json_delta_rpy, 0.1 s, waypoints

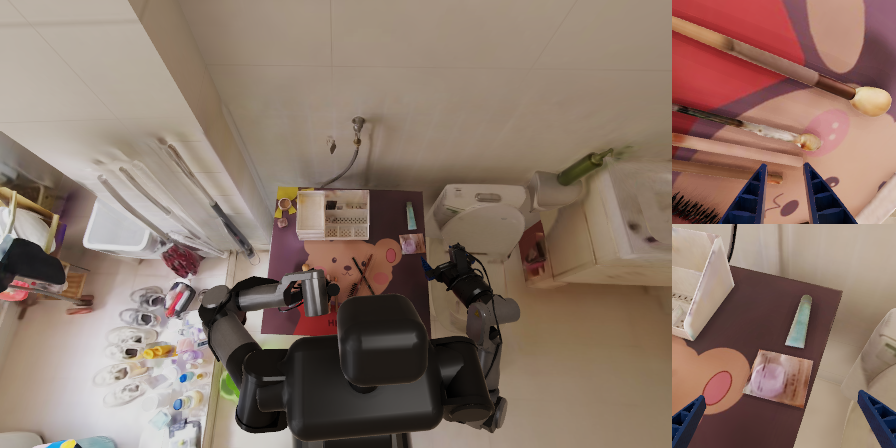R 343 -301 166, 78 25 -57, 29 -96 -2, 101. L 292 94 65, 25 0 -97, 89 40 23, 24. Camera 36 49 1273, 37 -2 -93, -7 -100 -1

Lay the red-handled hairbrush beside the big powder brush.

{"left": {"position": {"x": -1.7, "y": -0.8, "z": -0.8}, "rotation": {"roll": -1.4, "pitch": 0.5, "yaw": 4.3}, "grip": 0.24}}
